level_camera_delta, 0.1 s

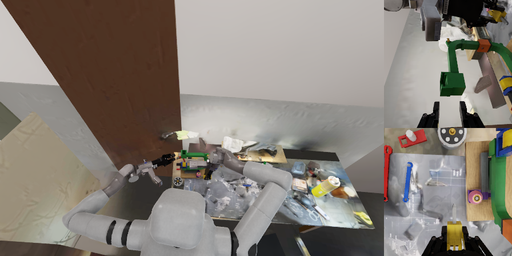R 114 1069 495, -19 98 1, 4 0 100, 23. L -99 942 563, 89 10 45, -4 99 -13, 32. Camera 1193, 2 76 65, 100 -2 0

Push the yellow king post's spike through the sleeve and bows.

R512497511500499500486 L500500500500500500500
